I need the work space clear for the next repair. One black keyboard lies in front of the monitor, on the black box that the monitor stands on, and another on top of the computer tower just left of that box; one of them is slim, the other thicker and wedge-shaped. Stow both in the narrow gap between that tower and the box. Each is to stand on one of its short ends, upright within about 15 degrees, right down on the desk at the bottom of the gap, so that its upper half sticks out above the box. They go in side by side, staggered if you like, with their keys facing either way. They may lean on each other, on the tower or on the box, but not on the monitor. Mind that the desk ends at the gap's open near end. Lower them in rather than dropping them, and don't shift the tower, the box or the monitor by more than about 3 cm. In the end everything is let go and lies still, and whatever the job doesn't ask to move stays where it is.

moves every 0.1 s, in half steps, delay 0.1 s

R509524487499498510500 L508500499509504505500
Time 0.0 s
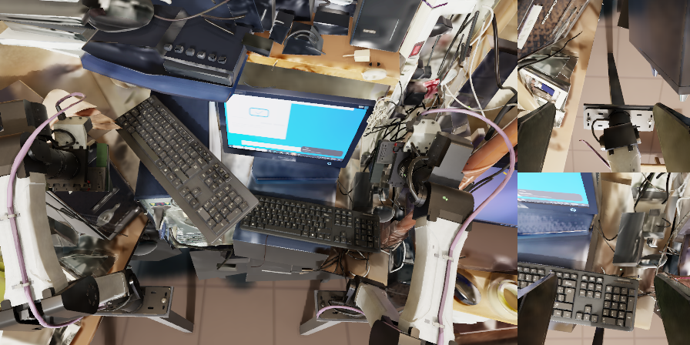C557 R587651354502555583600502496087 L407651339500588547600501499087

R518548474496498520500 L518498500519510510500
R522566462497496528500 L526494498528514515500
R514562460503490532500 L526484498534514519500
R499548466509484529500 L518482500532510519500
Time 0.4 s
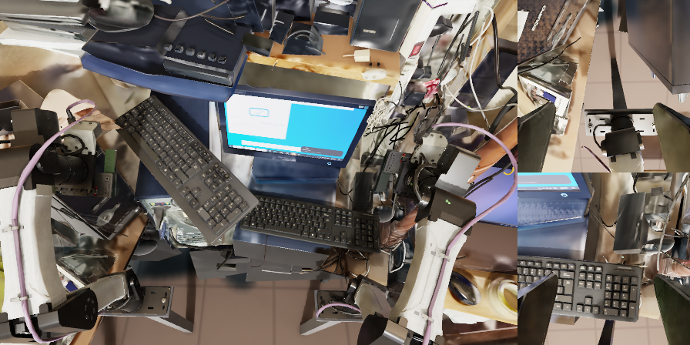C557 R593661350501560580599512489087 L411653338500585552600504492087

R495546468511482529500 L515484505530510517500
R493546471513482531500 L513486507530510517500
R497550468513484531500 L515484505530510517500
R495556468515484533500 L516480502532512517500
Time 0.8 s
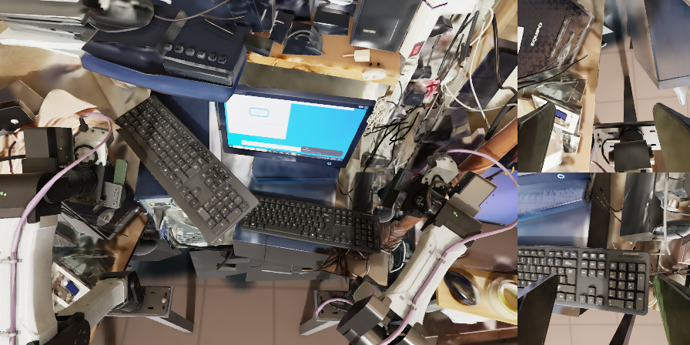C557 R597672343493559581595528488087 L416652337500578562598514483087

R495560468515486535500 L516478502534512515500
R493560471515486535500 L512480503532512515500
R493558471516490537500 L514482503532512515500
R493558473518492538500 L517480504532514515500
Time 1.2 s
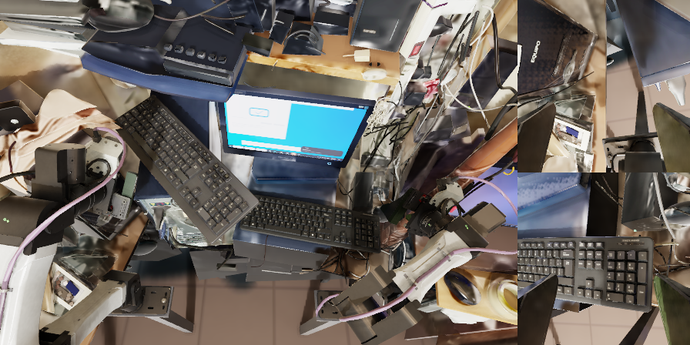C557 R601683337485554582590543488087 L421652335502570571594523474087

R492550475517494534500 L513482505529512513500
R494552476520496536500 L513480505531512513500
R496550478520498538500 L513480505533514513500
R494540482519498534500 L511482505529512511500
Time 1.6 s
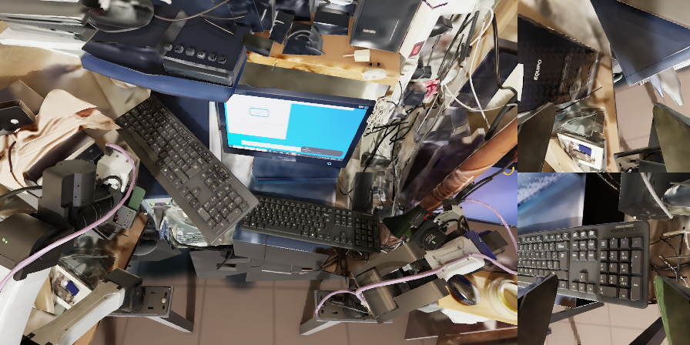C557 R605695332478549584581557488087 L425652334508562578588533465087

R492542483518502538500 L511482505531512513500
R494542482520504540500 L515482505534516515500
R493530487518506536500 L511482505529512511500
R491534487518508540500 L505482508531510511500
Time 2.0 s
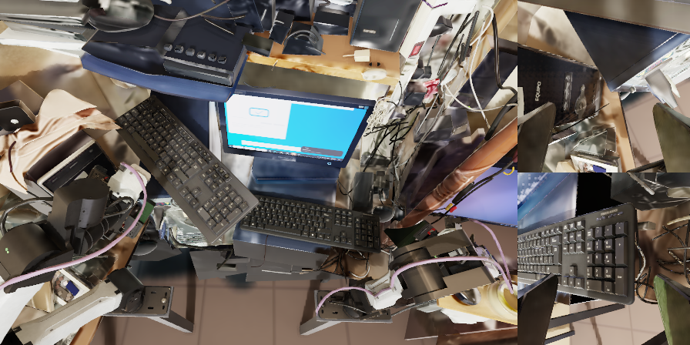C557 R607706328472542586570570489087 L430653332517554582579543456087

R495532486520512542500 L509482509535514513500
R496540484519514552500 L520488504540522516500
R498536484519516554500 L522486502542522518500
R501520490519516550500 L518484504544518518500
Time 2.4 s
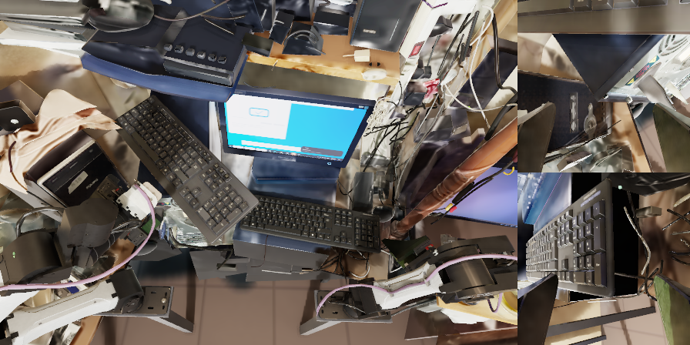C557 R607718325468532589554584489087 L435655331526545585568554450087

R499510492519518550500 L515484505544514516500
R489498495519518552500 L511484505544512516500
R483488496519518556500 L514484503544512516500
R478476498518518559500 L516484500544512516500
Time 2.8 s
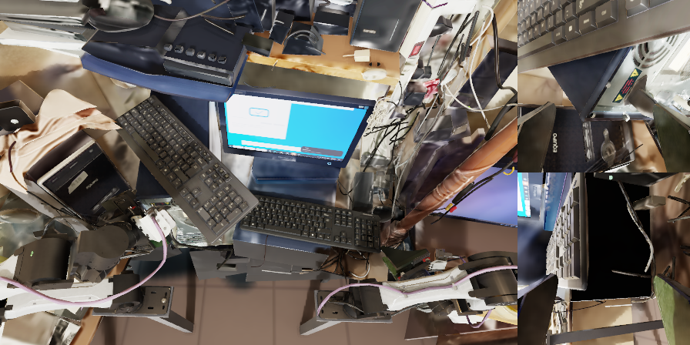C557 R606726322467520592535593492087 L442657329538533586551570451087

R478468498516516559500 L518486496544512516500
R482460500515514555500 L519486492544510518500
R486456499513514553500 L521486488544510518500
R494458501510512541500 L523484484544508518500
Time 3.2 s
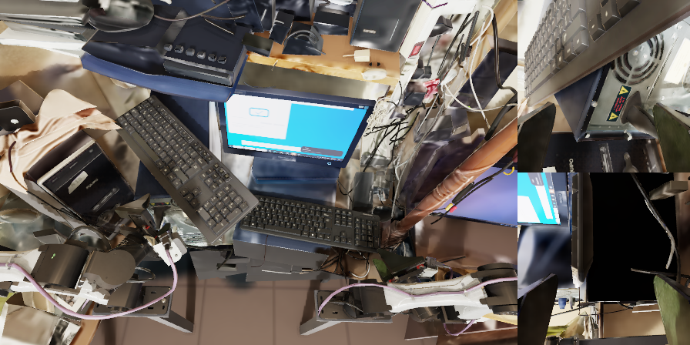C557 R601727321469508595515599497087 L449659327548522585535584459087

R502458502507510533500 L524484482544508518500
R506460503505508528500 L530482477542506520500
R506462503505508528500 L534482473540506520500
R506464503504508526500 L539478470536506521500
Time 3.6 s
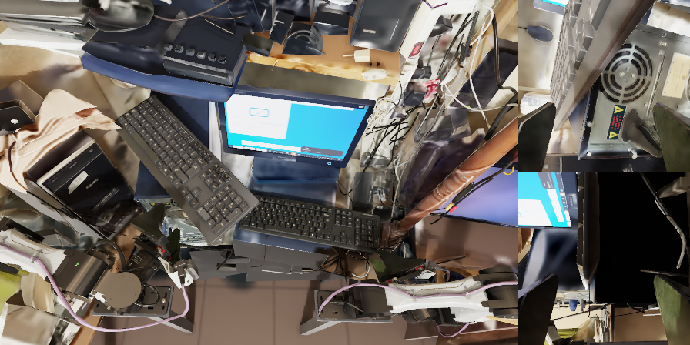C557 R600726321470504595511599499087 L456661322556511582520595474087

R504466504502506526500 L542478472532504521500
R504468502502506524500 L528476481523500514500
R504472502502504522500 L525478488517500510500
R502476500502502518500 L523480490515502507500
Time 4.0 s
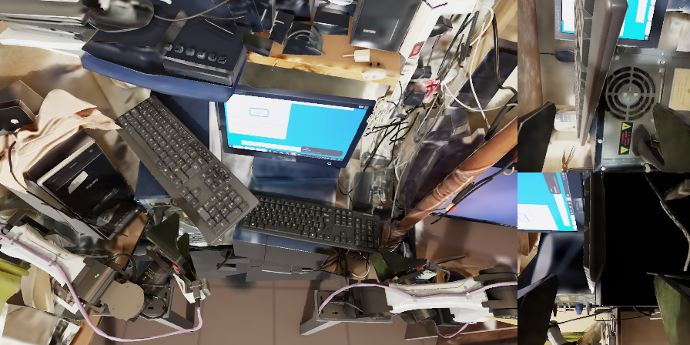C557 R601724321472502596506600500087 L463661317560505580507599489087

R500482500501500514500 L525484490513502509500
R500486500501500508500 L523488492513504509500
R500492500 L522488494509504505500
L520490494508506503500
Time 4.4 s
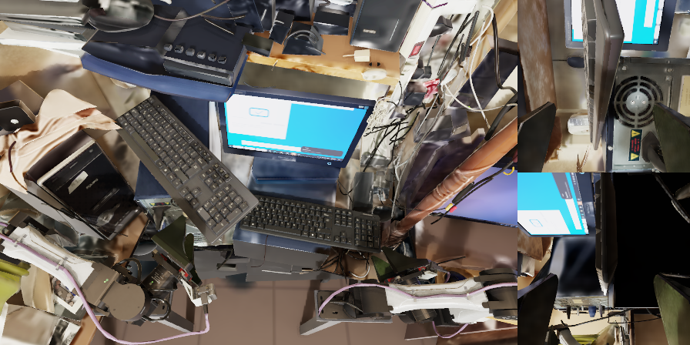C557 R601722322473500596500600500087 L467659315560502580502600495087

L522492494506506503500
L522494496509506505500
L522494496507504505500
L516496496506504503500
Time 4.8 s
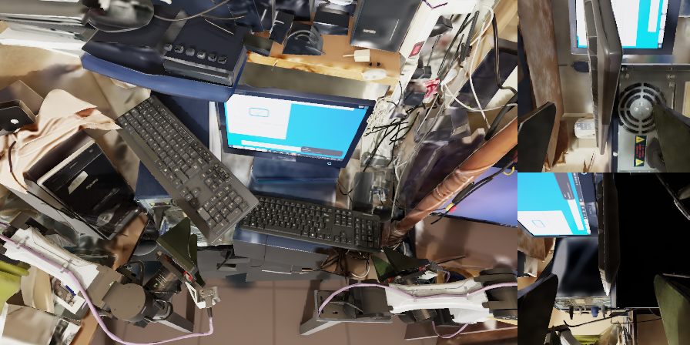C557 R601721322473499596499600500087 L469659315561501579500600499087

L510494499
L506494499
L504494502
L504496502
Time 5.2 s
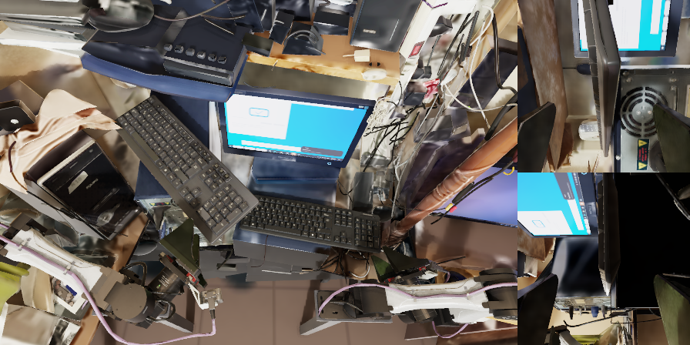C557 R601721322473499596499600500087 L470659314562501579499600500087

L504498502
L502498500
hold
hold
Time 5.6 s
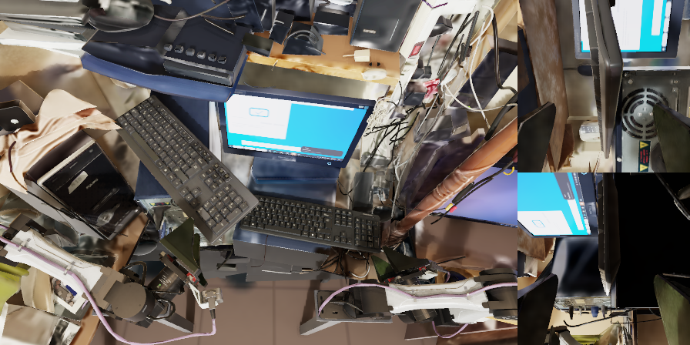C557 R601721322473499596499600500087 L471658314562500578499600501087

hold
hold
R486504519500490498500 L520502518
R470504541500482500500 L541504534
R461506556500478498487 L557504545498500500487
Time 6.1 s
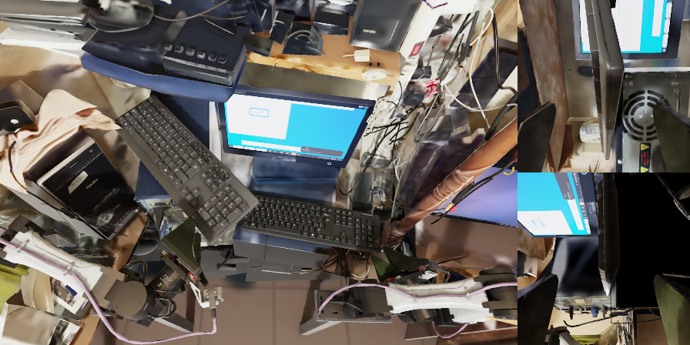C557 R600721322472499596499600500087 L472659316561500579499600501087

R458508564500478498487 L570502539498506498487
R469510555500486498479 L567492530497510492480
R477510548500490498487 L561478524497510486487
R489508531500498500460 L543468510496510482460
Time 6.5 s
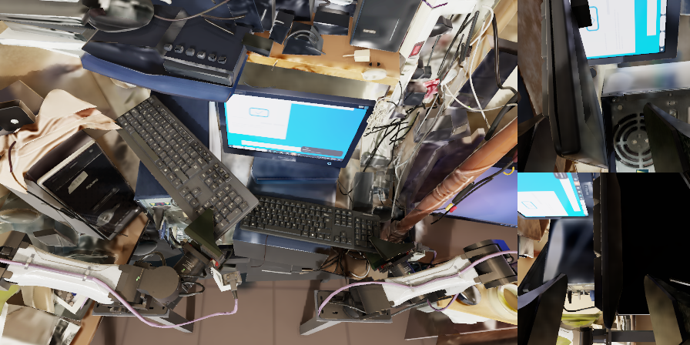C557 R593722331458500591499600500066 L480664324559504581490599502067

R496508518500502500460 L528468503496508484460
R501506510500504500460 L518480498497506490460
R501506506500502502472 L514502497498506500471
R503504506498504504479 L512506497498506504475
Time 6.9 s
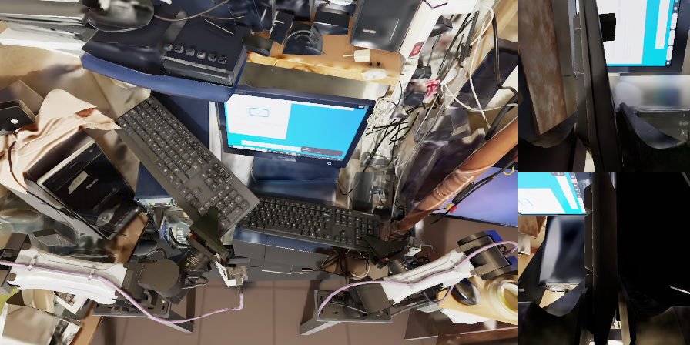C557 R592722333456500590501600500021 L482659325560500580499600501026

R503504506498504504479 L512506497498506504475
R503500506498504502479 L512506497498506502475
R503478506 L518480504498504502490
R503458506498504498490 L525454510498504502490
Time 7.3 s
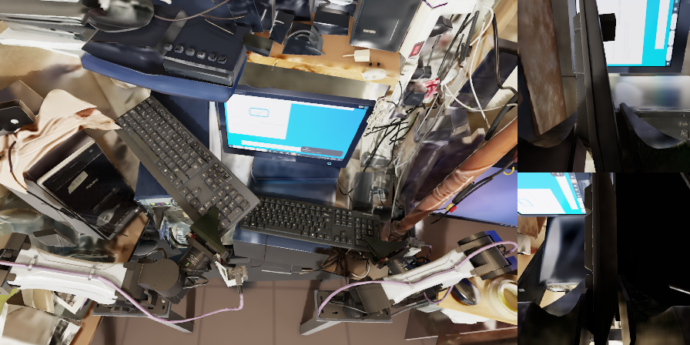C557 R592722333456500590500600500021 L483659325560500580499600501026

R505428506499504494490 L534416515
R505400506497504492490 L536384517498506500490
R505390506495504494490 L540356494498508496490
R500388504492502501490 L540348474498508496490
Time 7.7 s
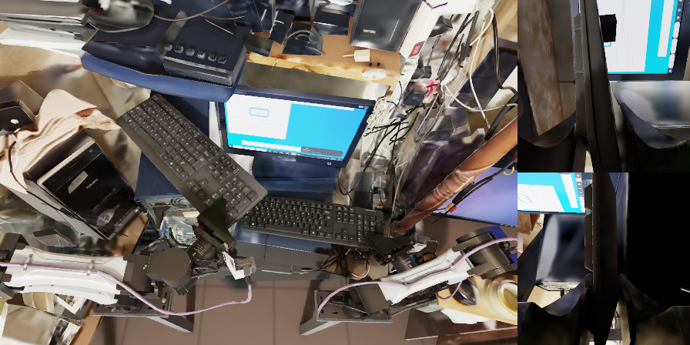C557 R592714334456503590510600502021 L488651328561503579500600496026

R494394503487502507490 L535360448498508500490
R488396503483502512490 L531372429498510502490
R482394502481502516490 L520384414496508500490
R476396502480502520490 L508388413496502498490
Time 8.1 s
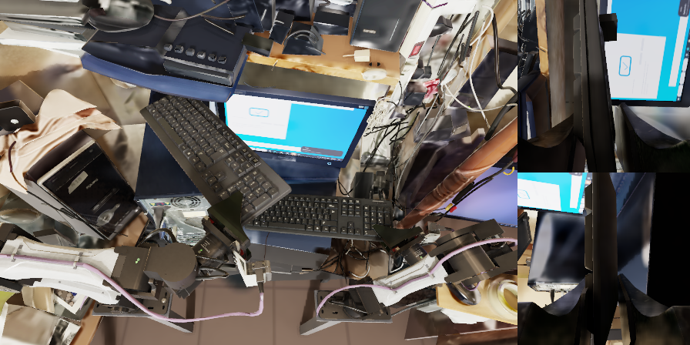C557 R593700334457509590525597502021 L499631318571505571504599488026

R470400503478502524490 L496392412496496496490
R470400505480504524490 L490396415496494496490
R473396509482508524490 L484402413495492494490
R479390514486510521490 L480408414495492494490
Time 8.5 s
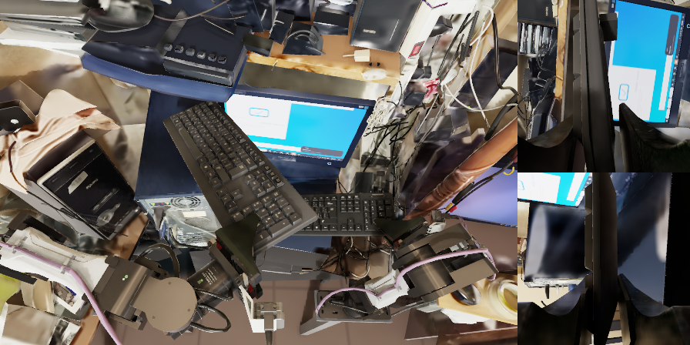C557 R589689334455520587535594497021 L506617299578507562508597479026

R482394518492512521490 L475420426498492496490
R484400518496512522490 L472430438502490498490
R484406518498510522490 L469438451504490498490
R484404520502508520490 L467440453504490498490
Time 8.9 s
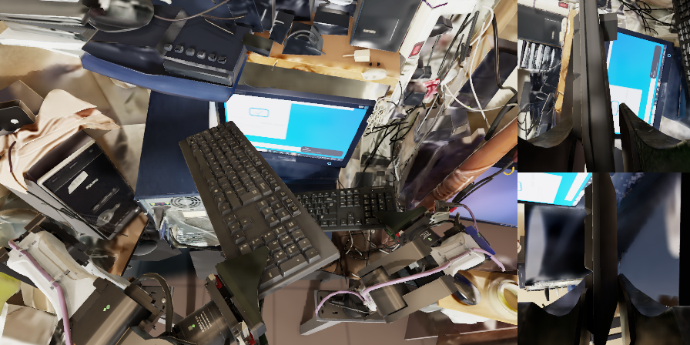C557 R587680335458528586540591490021 L508607282583507555512595470026

R482400522505506514490 L469440449504490498490
R480400520509506511490 L469442451502492498490
R478396524511504507490 L469446451502492496490
R475390529511502505490 L467450451502494496490
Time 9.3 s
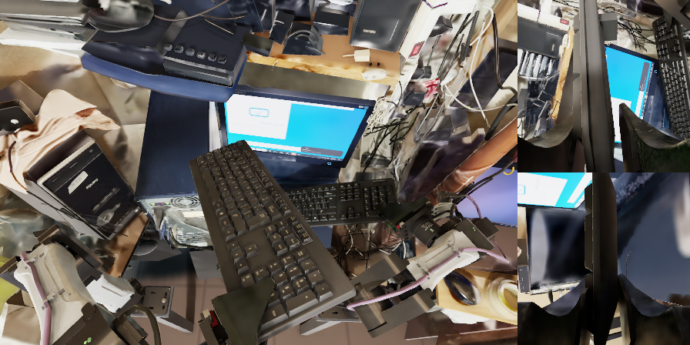C557 R585673337460532586543589487021 L509600268586506550516591462026

R477396528513500505490 L466458463504492498490
R473388535514498501490 L463460465502494498490
R470382541516496496490 L463462469500494496490
R468382541516496494490 L461464476500494496490
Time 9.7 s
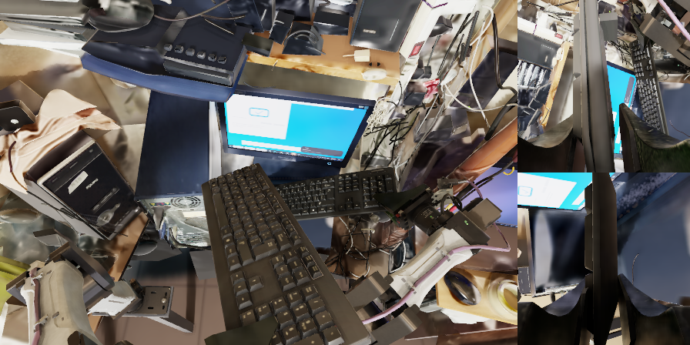C557 R582665341460535585547587486021 L509594257590505544518587454026

R464378544519496490490 L458474486496494496490
R460380548521496488490 L458482498494494497490
R459378552523494484490 L456486504492494497490
R455376557524496482490 L452490523488492497490
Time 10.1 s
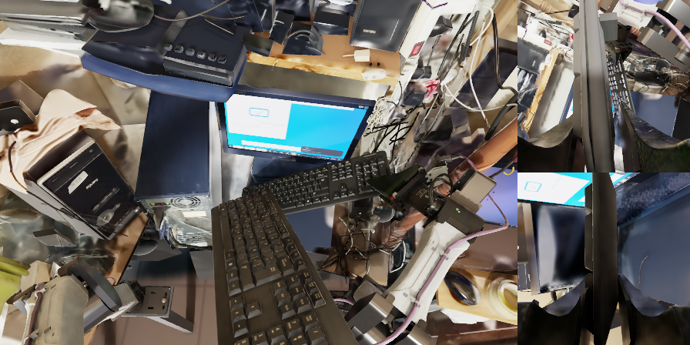C557 R575656347458539582554583488021 L507592250592504539520580443026

R458376560524498482490 L451492537482492496490
R462386562524500482490 L452498545482492496490
R460390564526504481490 L449502559480492496490
R456390566526506479490 L443498576475490494490
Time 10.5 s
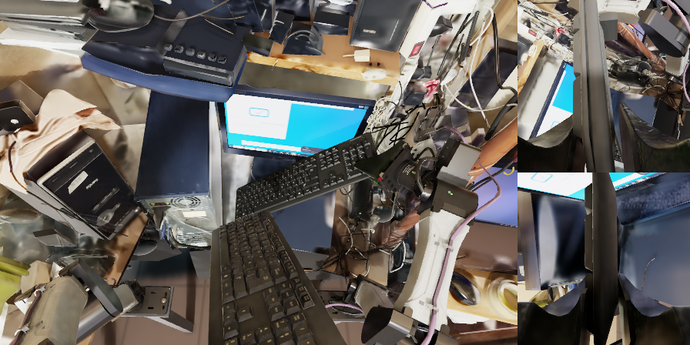C557 R566648354455545578563577492021 L504593250593507537521571433026

R463394558528508481490 L440486584475490492490
R461396558529512483490 L432480603471484489490
R461402556529518485490 L429484615471480489490
R465406552529518489490 L438488604477480490490
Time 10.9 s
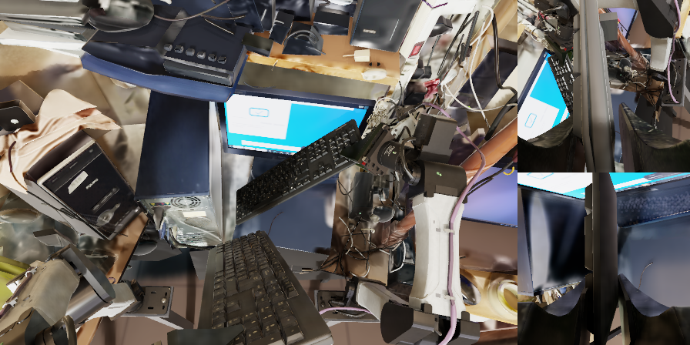C557 R558644360458552574573568493021 L499594257593512535522558422026

R465404552529520491490 L436490605477478488490
R465400556531522491490 L436492605475476486490
R465394558535522493490 L441492598475476486490
R465394558538522496490 L437490600472474483490
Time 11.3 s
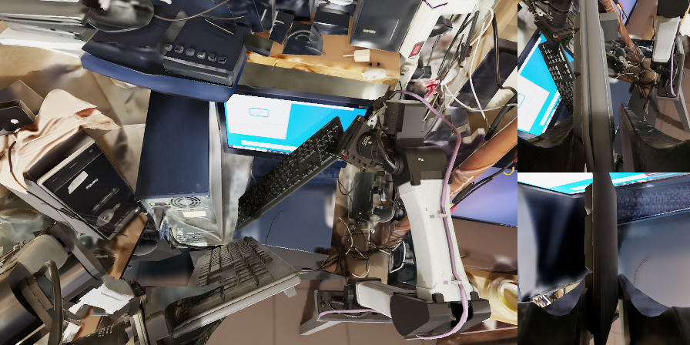C557 R549645363465561571581558490021 L492595269591515538527546415026

R469398557538526496490 L434494603472472481490
R473400557538526496490 L435496599474472482490
R479404556538526496490 L431494601474470480490
R485406556538526498490 L429496601472470479490
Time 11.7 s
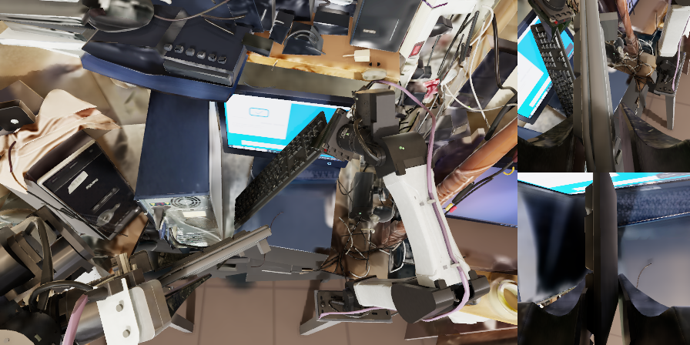C557 R541644366470565570585551489021 L485598281589518543536532412026

R489406553540526500490 L435500593474470478490
R499410550540524502490 L436500587476470478490
R509414549539522504490 L443494574478472478490
R515416551539522506490 L452494563482474480490
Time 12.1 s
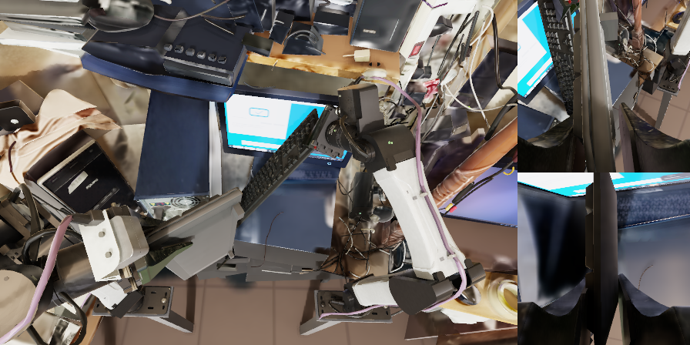C557 R537643366474566571587547488021 L477601292585520549545519413026

R515416549539520508490 L459492554484476479490
R515418547539520508490 L468488543488480481490
R515416547539520508490 L470484541490482481490
R515418547539518506490 L472480539492482481490
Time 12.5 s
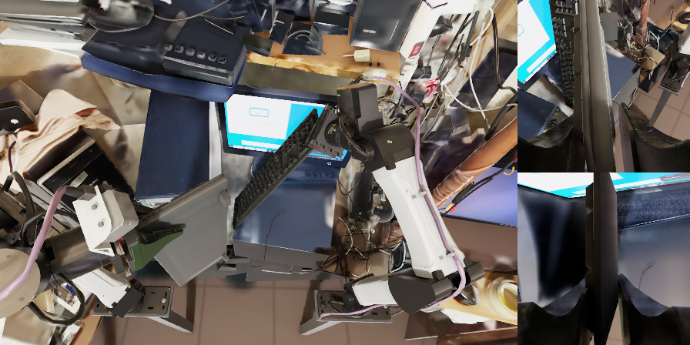C557 R537643367475566571587547486021 L473604297583522552550513414026

R512420545539516506490 L472480539492480481490
R504426542535510509490 L473476537492480481490
R497434536531506509490 L473478537492480481490
R493440531529502509490 L472478539492480481490
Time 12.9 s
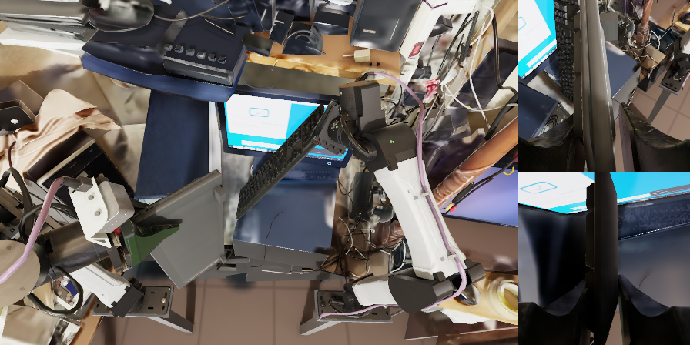C557 R540640369482563576587546482021 L471605299582523553552510415026

R486448525525498512490 L471478537492482481490
R484456520521496512490 L475476535494484480490
R483464514517494510490 L481474528496484482490
R485470508513494509490 L486472523498486482490
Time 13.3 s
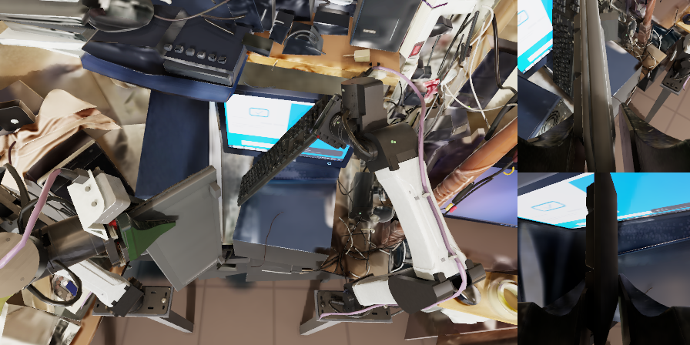C557 R540636372484557581586548483021 L469606301581524554554507416026

R488478503509494507490 L488470521498486482490
R492486499505496506490 L490470521498486482490
R491492495502496504490 L490470521498486482490
R494496497 L490470521498486482490
